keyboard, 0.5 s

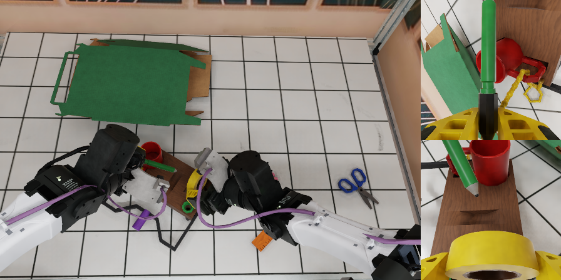R 14 764 270, -70 59 40, 52 4 85, 62. L -126 698 296, 20 77 60, -44 62 -65, 14. Camera 859, 4 90 44, 100 -5 0

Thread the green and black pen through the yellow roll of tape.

R> a7 f15 w2 j1 x12 L> x14
